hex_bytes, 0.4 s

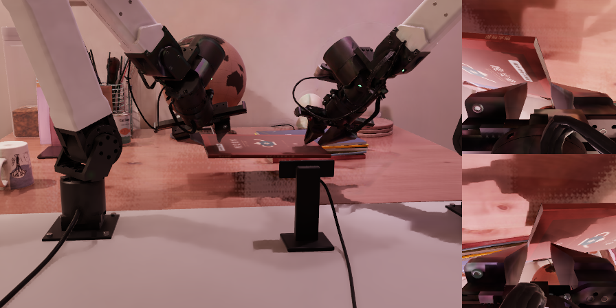R 165 210 975, -39 69 61, -91 -21 -35, 30. L -40 203 953, 21 66 72, -97 21 8, 30. Camera 296, 0 24 97, 100 0 0

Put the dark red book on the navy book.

83879F7FD86A82E7F6ABE7FB81F7FC7E780A802AB9
